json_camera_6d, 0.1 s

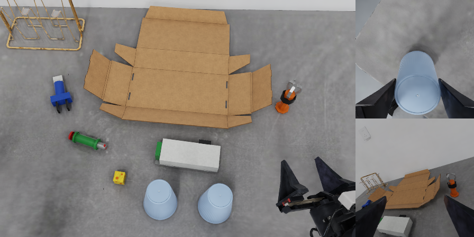R 242 90 660, -26 -82 51, 89 0 46, 88. L -498 147 737, -12 35 93, 77 -55 31, 63. Camera 853, 1 -45 -89
{"right": {"position": [0.242, 0.090, 0.660], "rotation": [0.371, -0.577, -0.728, 0.890, -0.003, 0.455], "gripper": 0.088}, "left": {"position": [-0.498, 0.147, 0.737], "rotation": [-0.623, -0.755, 0.207, 0.773, -0.552, 0.312], "gripper": 0.063}}

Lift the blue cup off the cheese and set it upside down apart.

{"right": {"position": [0.242, 0.090, 0.660], "rotation": [0.370, -0.577, -0.728, 0.890, -0.003, 0.455], "gripper": 0.088}, "left": {"position": [-0.512, 0.147, 0.735], "rotation": [-0.660, -0.728, 0.185, 0.740, -0.589, 0.324], "gripper": 0.053}}
